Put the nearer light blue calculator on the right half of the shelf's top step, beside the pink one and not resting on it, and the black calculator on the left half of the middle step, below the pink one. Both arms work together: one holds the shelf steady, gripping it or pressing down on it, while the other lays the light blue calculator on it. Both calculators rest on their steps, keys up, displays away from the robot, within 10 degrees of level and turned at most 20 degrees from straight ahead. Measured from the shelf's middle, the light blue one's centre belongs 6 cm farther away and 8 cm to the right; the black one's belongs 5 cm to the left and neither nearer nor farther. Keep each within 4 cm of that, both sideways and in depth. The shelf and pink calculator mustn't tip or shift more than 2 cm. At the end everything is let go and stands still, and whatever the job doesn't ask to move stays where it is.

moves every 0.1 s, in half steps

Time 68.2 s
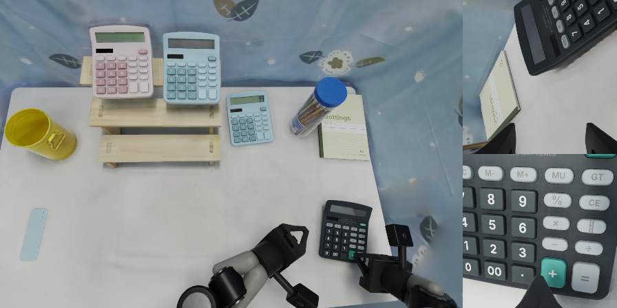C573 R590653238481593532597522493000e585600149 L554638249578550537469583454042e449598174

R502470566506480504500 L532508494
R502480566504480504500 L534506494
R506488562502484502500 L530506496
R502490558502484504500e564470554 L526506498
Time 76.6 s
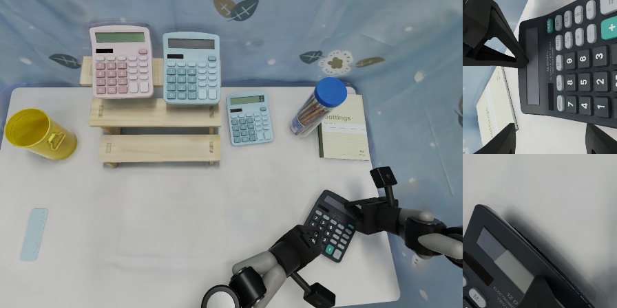C573 R588653266468589531594528517000e611585176 L562641248578550537469583453042e456601175

R502510504
R504510504
R502508502
R504508502
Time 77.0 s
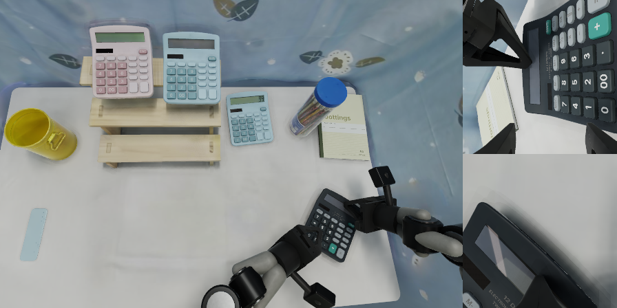C573 R589655267468589531594528517000e611585177 L562641248578550537469583453042e456601175

R502510504
R504510504
R502506504
R502508504
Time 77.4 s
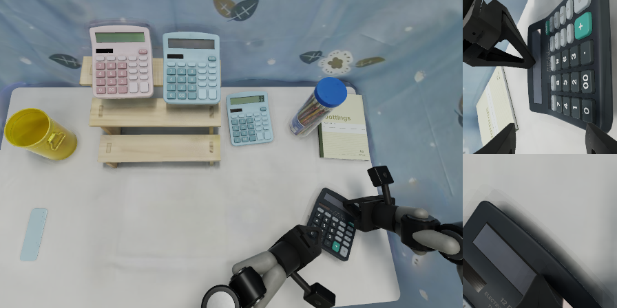C573 R589657268468589531594528517000e611584178 L562641248578550537469583453042e456601175

R502508506
R504510506
R502506506
R502510502
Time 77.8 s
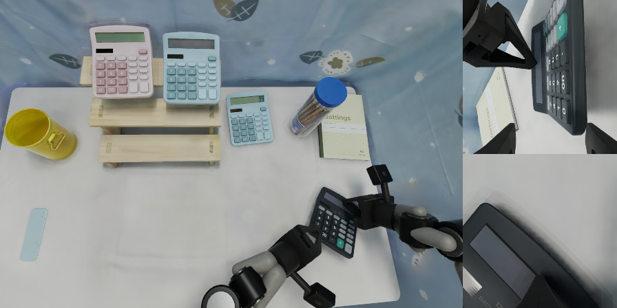C573 R590658269468589531594528517000e611584179 L562641248578550537469583453042e456601175

R500512500
R500514498
R500510500
R500512498
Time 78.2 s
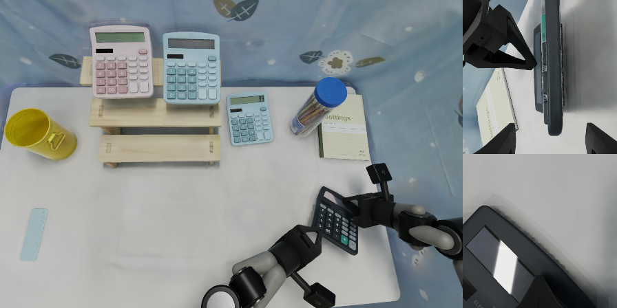C573 R590659270468589532594528518000e611584180 L562641248578550537469583453042e456601175

R500500500
R500500500500500500500
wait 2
L515508507498500500494
L527516514498498498494
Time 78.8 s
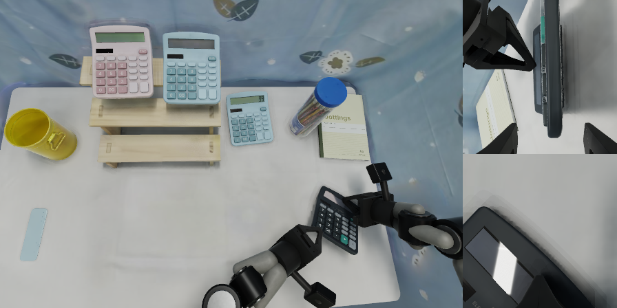C573 R590659270468589532594527518000e611584180 L563642249578551537469582453038e457601176

L533520518
L531518516
L525514514
L521510513
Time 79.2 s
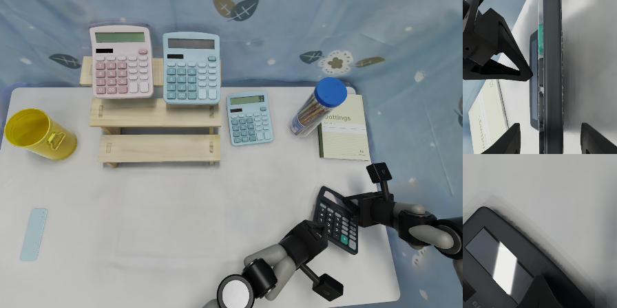C573 R590659270468589532594527518000e611584180 L569646251578551536469582451036e463603178

L515506511
L513506507
L511506507
L511508507
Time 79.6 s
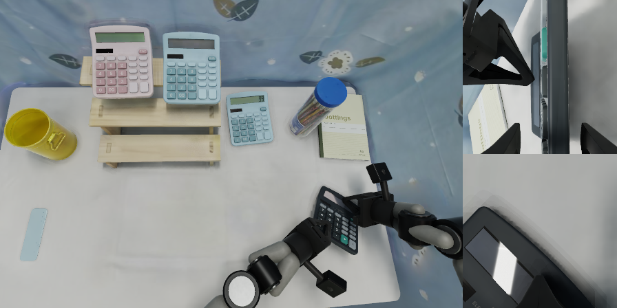C573 R590659270468589532594527518000e611584180 L571647252578551536470582451036e466603180

L509508507
L509506507
L508506505
L506504504502498500464
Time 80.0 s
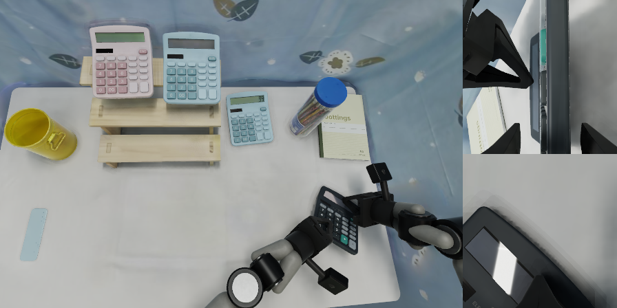C573 R590659270468589532594527518000e611584180 L573648253578550537470582452029e468603181

L504502504502498500464
L502502502500500500479
L502500502500500500490
L502502502500500500490
L502502502500500500490
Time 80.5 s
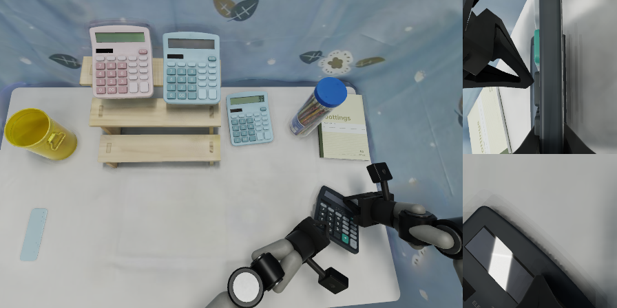C573 R591659270468589532595527518000e611584180 L573648253578550537470582452011e468603181

hold
hold
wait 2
R500486506
R503472512
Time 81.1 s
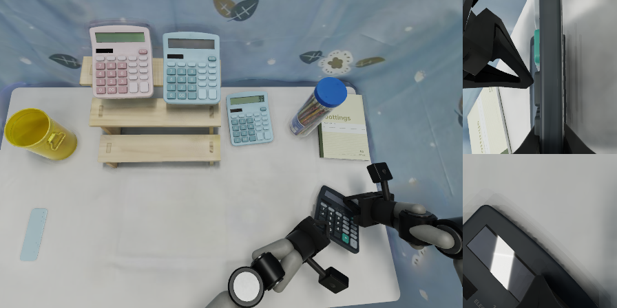C573 R590659270468589531594528518000e611584181 L573648254578550537470582452011e468603181

R504450526500504500500 L492492499
R503430542502508498500 L484482495
R505442540506506496500 L488484497
R494450536504510498500 L468474498502496500490
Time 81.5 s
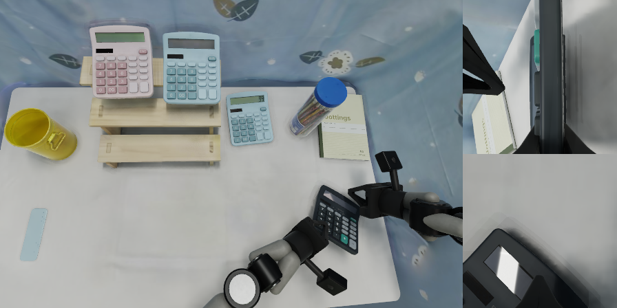C573 R590649274469589532595528514000e609585184 L571646253578550537470583452011e465603179

R488452533500516498500 L442460498502494500490
R486458531502512498500 L428456503506490498490
R496464530506508498500 L426476503506488498490
R501476518502506498500 L428482501504488498490
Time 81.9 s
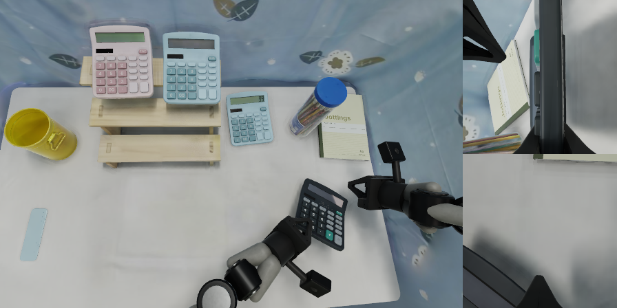C573 R587644278471590534596528507000e605589186 L559639255576548544473585454011e456601175

R503482512 L458484497502494498490e461484491
R505488510 L456482503504492496490e461482493
R511490509 L446474506506490496490
R511490507 L432468509508488495490
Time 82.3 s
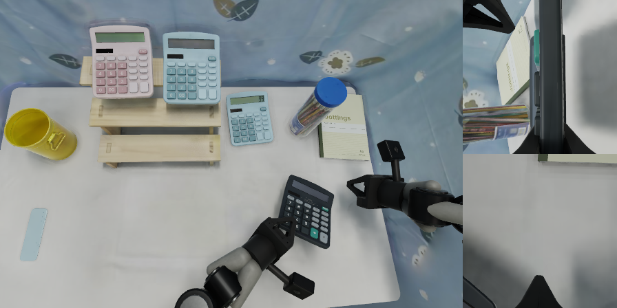C573 R586643278471590533596529506000e603590187 L548635256574545550478586455011e448598173

R510490505 L450482505506490498490
R510492505 L454486499504492498490
R506494506 L444478502506490496490
R504496504 L428470509508486495490
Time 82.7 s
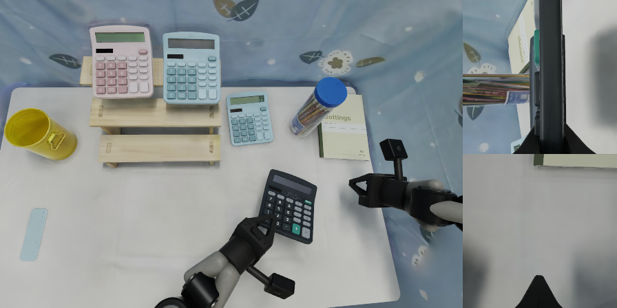C573 R587642279472590534596528506000e603590187 L535631258570541559483589458011e440594168

L450484503504492498490e462472497
L458486499504494496490e462470501
L444482504506490496490
L429472515510486497490
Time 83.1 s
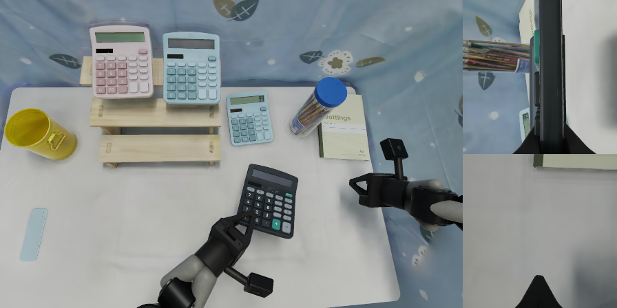C573 R587642279472590534596528506000e603589187 L523628260566537565488591460011e433588167

L450484507506492500490
L456492501504494498490e470468504
L442490508506490496490e466462506
L427488515508488499490
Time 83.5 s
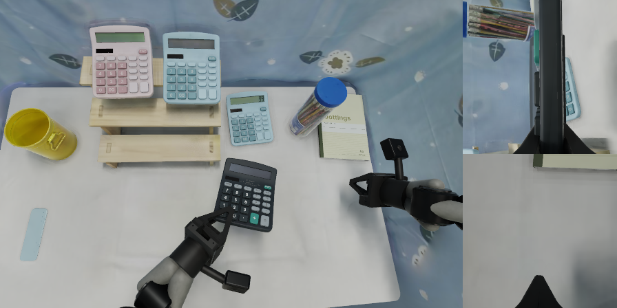C573 R587642279472590534596528506000e603589187 L512627262562534571492593463011e427582167

L453490511506492500490
L455488509508492499490
L445488510508490497490
L427490515508488499490
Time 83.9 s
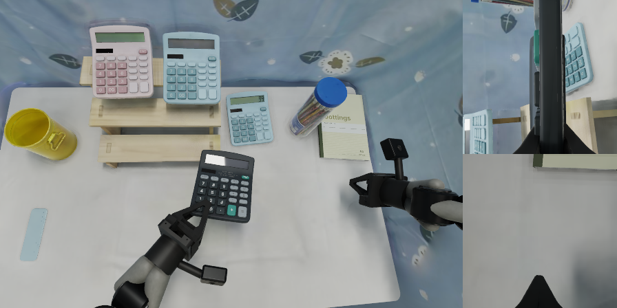C573 R587642279472590534596528506000e603589187 L502625265558530576494594468011e423578167

L453496509506492500490
L452498507506492498490
L441496510506490498490e484474501
L425496515508488499490
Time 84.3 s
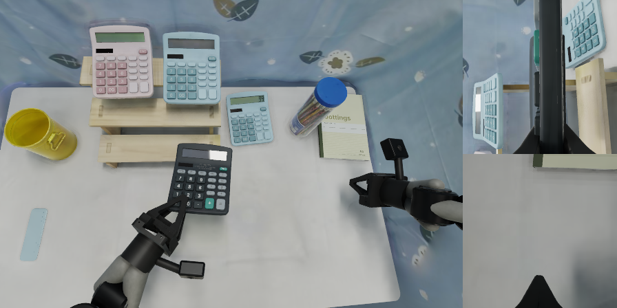C573 R587642279472590534596528506000e603590187 L489623267552525582498596473011e420573167

L451494509506492500490
Re492506499 L451494513506492500490
Re492508499 L441494516506490500490
R494500500 L427494521508488499490e495498486
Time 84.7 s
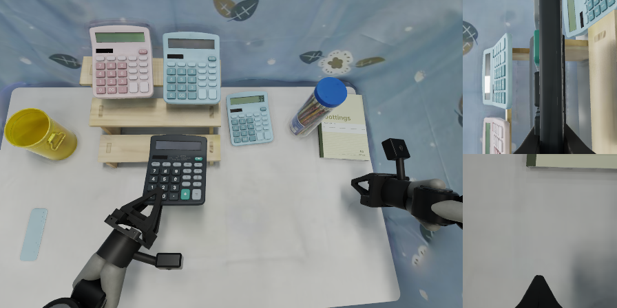C573 R588642279473590534596527505000e603590187 L479622271547521586500597477011e418570167

R492500499 L453498511506492500490e503510480
R494500500 L466506508504494498490
L470512506502496496490
L461502517504494498490
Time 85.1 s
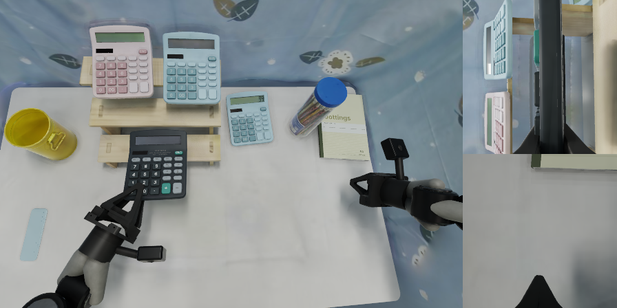C573 R587642279472590534596527505000e602590187 L469624273542519589500598479011e418571165

L467492520506494500490e515528481
L477492516e520536475
L488502505500498498490
L498514498498500498490
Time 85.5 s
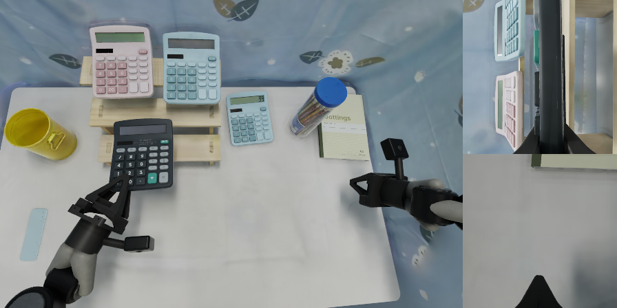C573 R587642279472590534596527505000e602590187 L463622277539515591502599483011e421576162

L494506504e519526485
L492500507502500502490e523532480
L492498505
L500504500500500498490
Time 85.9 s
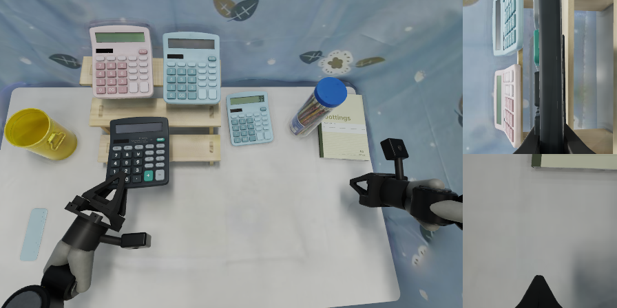C573 R587642279472590534596527505000e602590187 L461622278538514591501599484011e424581159

L496504502e523526484
L496502504500498500490e529532482
hold
L506506498
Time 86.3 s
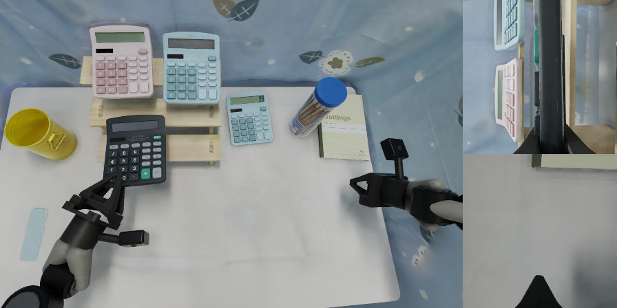C573 R587642279472590534596527505000e602590187 L459622279537513592502599485011e427584157

L504502498
hold
L504500500
L504502500
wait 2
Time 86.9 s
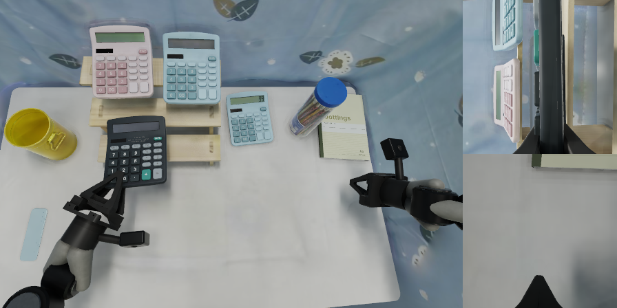C573 R587642279472590534596527505000e602590187 L459623279537514592502599485011e427584157

hold
L497500512
L492502525
L483500551504500500490
L480498567e532534552
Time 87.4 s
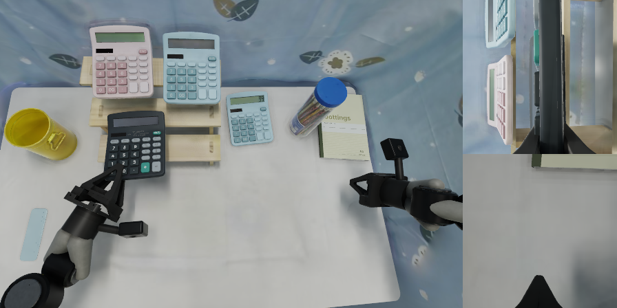C573 R587642279472590534596527505000e602590187 L458625285537515592501599484011e429586163

L485492551e532532534
L490490555
L496494562
L491492551
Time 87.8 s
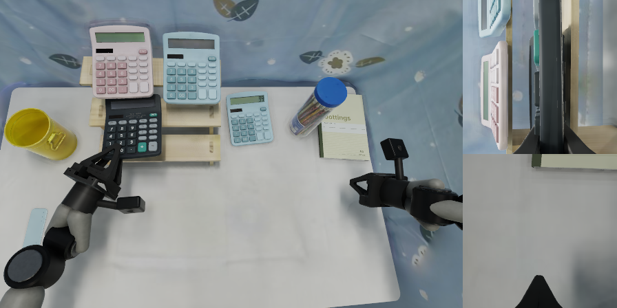C573 R587642279472590534596527505000e602590187 L455626295536514592501599484011e434590171

L499486542e524514534
L503494542e528518536
L497498544
L496490530
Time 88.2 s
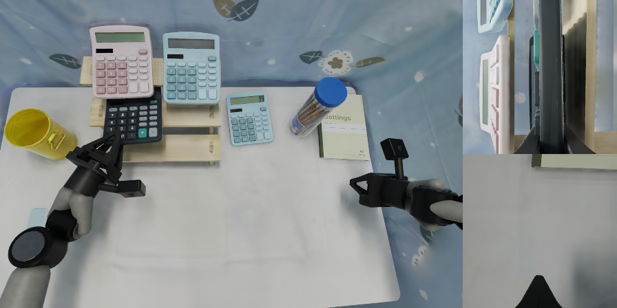C573 R587642279472590534596527505000e602590187 L454625303536514592501599485011e437592178

L500492524506500502490
L505502520506502500490
L501502518e528514522
L501500512508500499490e529518514
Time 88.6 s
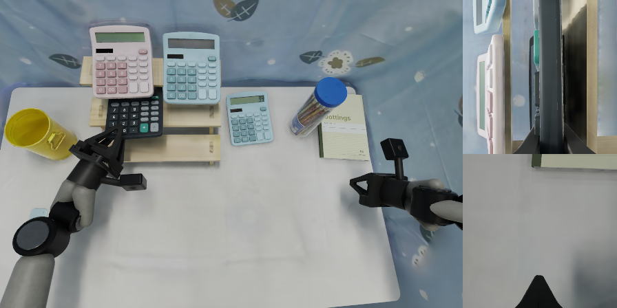C573 R587642279472590534596527505000e602590187 L455627305538513592500599486011e440593182

L500500506510498499490
L502506500508500497490
L502506498508500499490
L502502500510500499490e525514508
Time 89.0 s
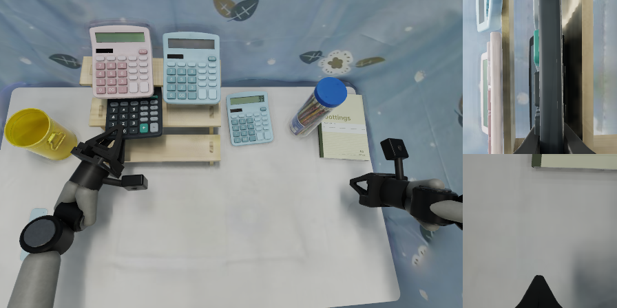C573 R587642279472590534596527505000e602590187 L454628306537508593499600491011e443594184

L502500502508500499490e528516506
L500500502506498498490
L502504498
hold
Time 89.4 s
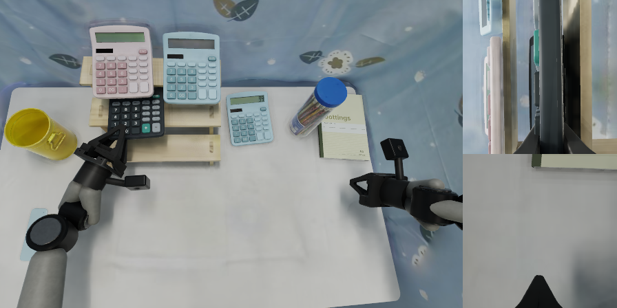C573 R587642279472590534596527505000e602590187 L455628306537505593499600495011e446596185

hold
L498498500504500498540
L498498500504500498540
L500500500500500500540e508504501
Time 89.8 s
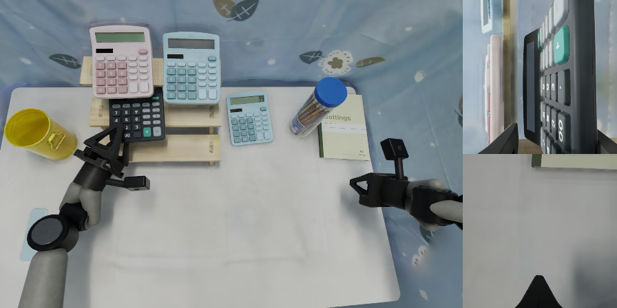C573 R587642279472590534596527505000e602590187 L455629306537504593500600496045e447596185

L500498500500500500530e508504499
L498500500500500500517
L502504498500502500507
hold
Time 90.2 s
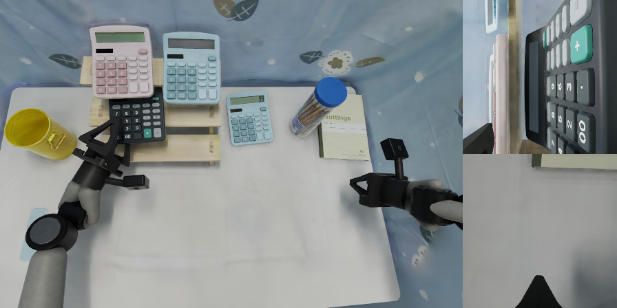C573 R587642279472590534596527505000e602590187 L455628306537503593500600497068e447597185

L500504498
hold
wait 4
L497500488
L494502476498498500500
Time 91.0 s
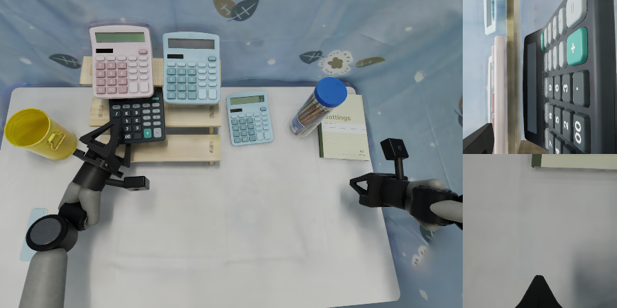C573 R587642279472590534596527505000e602590187 L455628306537503593500600497068e447597185

L493502452494498498500
L488504437492500499500
L487508453e509516451
L489508459494500500500e515514457
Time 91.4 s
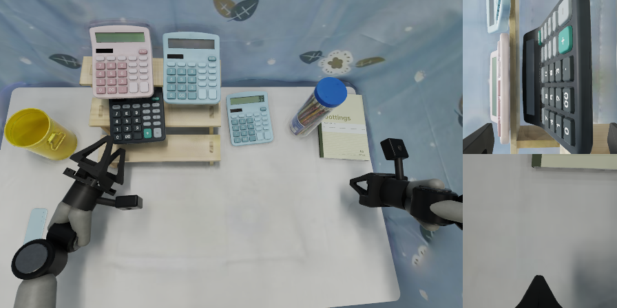C573 R587642279472590534596527505000e602590187 L452628296537506593500600493068e447600173

L497498460494498498500
L499492460494500498500
L494500464492500499500
L494500472
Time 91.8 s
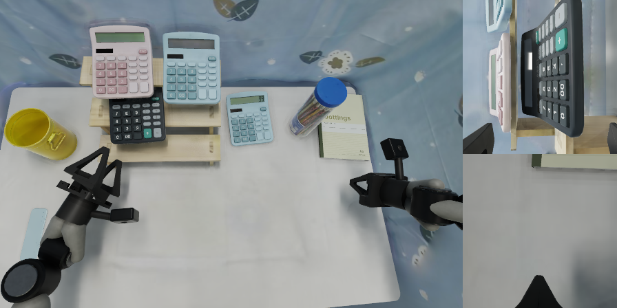C573 R587642279472590534596527505000e602590187 L452627290537509593500599490068e448601166

L499498484
L499498486498500498500
L497494486e511506485
L497494486496500498500e513506487
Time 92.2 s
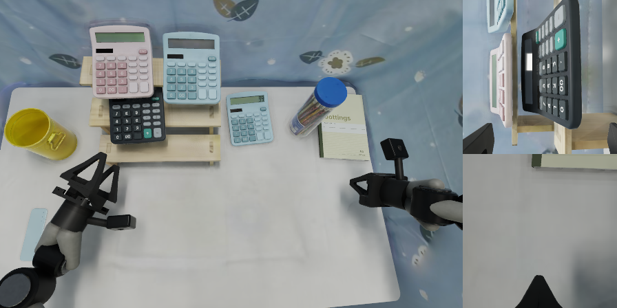C573 R587642279472590534596527505000e602590187 L451627286537511592500599488068e448601163

L497498488
L503496488
L497496488
L499496490498500500500
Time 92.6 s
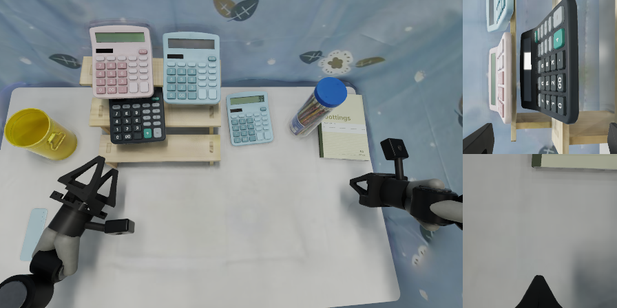C573 R587642279472590534596527505000e602590187 L451626284537512592501599487068e449602161

L500498494
L500496498
hold
hold
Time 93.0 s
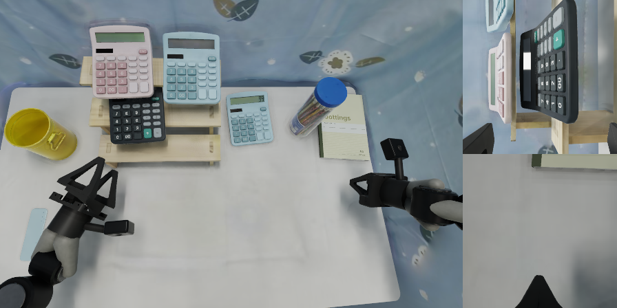C573 R587642279472590534596527505000e602590187 L451626284537512592500599487068e450602160

hold
hold
hold
R500500500500500500540
R500500500500500500540
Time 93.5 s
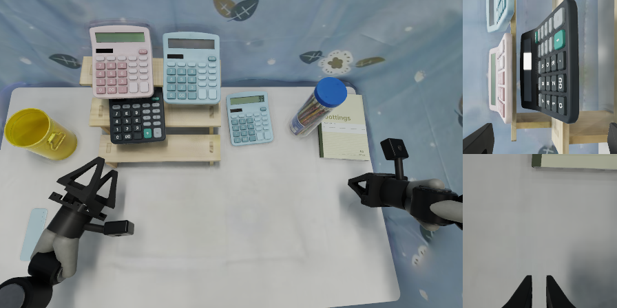C573 R587642279472590534596527505019e602590187 L451626284537512592501599486068e449601160

R500500500500500500540
R500500500500500500521
R500500500500500500508
hold
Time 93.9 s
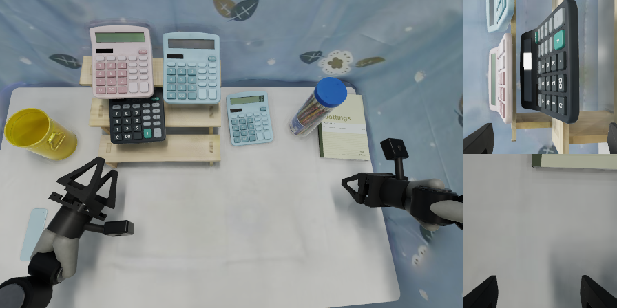C573 R587642279472590534596527505049e602590187 L451626284537512592501599486068e449601160

hold
hold
hold
hold
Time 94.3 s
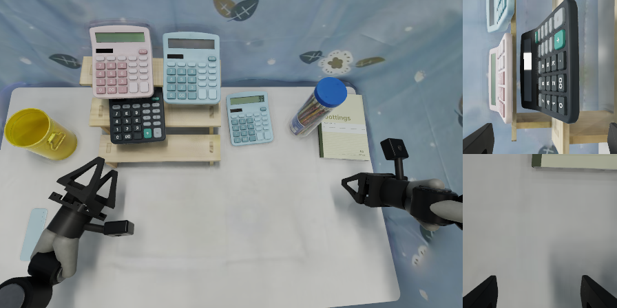C573 R587642279472590534596527505049e602590187 L451626284537512592501599486068e449601160

hold
hold
hold
hold
